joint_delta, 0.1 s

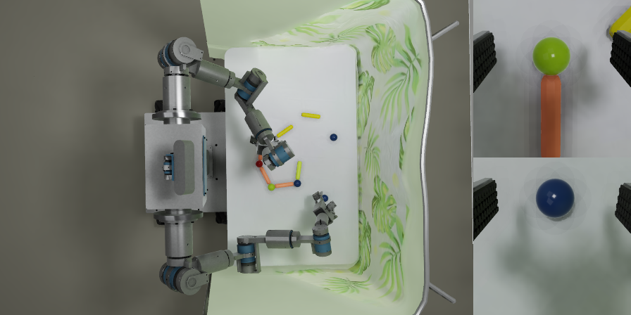R joints 145 -94 -92 -61 10 98 -29, 602 -170 69, 28 21 -94, 59 -80 0, 74. L joints 28 104 140 73 -29 -133 46, 340 115 70, 6 31 -95, 98 -19 -1, 73. Camera 163 26 1991, 2 0 -100, 100 -2 2

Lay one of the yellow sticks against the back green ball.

R504501501502501501498501 L500500500499501500500502
